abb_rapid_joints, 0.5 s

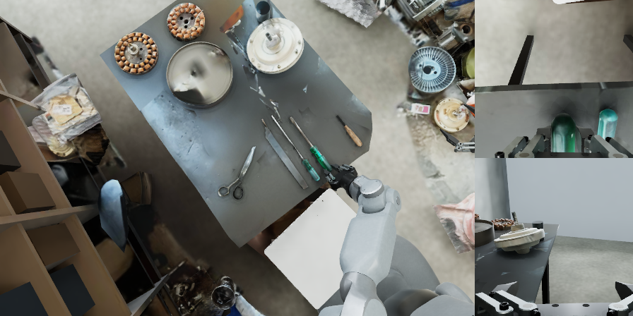R joints -73 47 50 119 46 -34 -10, 540 -333 202, 93 24 -27, 25 -97 1, 101. L joints 131 81 -77 -87 10 -1 46, 583 10 23, 43 2 -90, -6 100 0, 25. Camera 684 300 1266, 7 -4 -100, -51 -86 0
T_ROB_R: MoveAbsJ [-73.1,46.6,50.0,118.8,46.0,-33.6,-10.3], vmax, fine, tool0;
T_ROB_R: g_MoveTo 101.0;
T_ROB_L: MoveAbsJ [130.9,81.4,-76.9,-87.0,9.7,-0.9,45.9], vmax, fine, tool0;
T_ROB_L: g_MoveTo 25.5;

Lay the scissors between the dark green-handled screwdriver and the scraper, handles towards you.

T_ROB_L: MoveAbsJ [133.9,79.2,-80.8,-86.9,13.9,-1.4,48.8], vmax, fine, tool0;
T_ROB_L: g_MoveTo 41.0;
